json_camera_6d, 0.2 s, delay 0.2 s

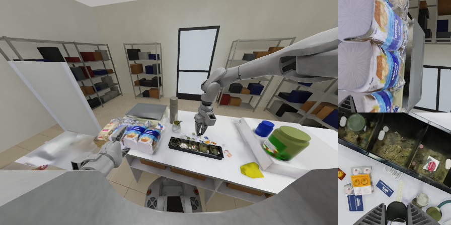R 219 150 679, 1 84 54, -99 9 -13, 25. L -224 135 499, 1 -20 98, -2 -98 -20, 119. Base. Camera 568, -1 -84 -54
{"right": {"position": [0.219, 0.150, 0.679], "rotation": [0.163, 0.535, -0.829, -0.987, 0.093, -0.134], "gripper": 0.025}, "left": {"position": [-0.224, 0.135, 0.499], "rotation": [-1.000, 0.020, 0.019, -0.023, -0.979, -0.204], "gripper": 0.119}, "base": [0.000, 0.000, 0.000]}

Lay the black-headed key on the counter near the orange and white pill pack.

{"right": {"position": [0.270, 0.142, 0.710], "rotation": [0.188, 0.534, -0.824, -0.982, 0.109, -0.154], "gripper": 0.021}, "left": {"position": [-0.224, 0.135, 0.500], "rotation": [-1.000, 0.020, 0.019, -0.023, -0.979, -0.204], "gripper": 0.119}, "base": [0.000, 0.000, -0.001]}
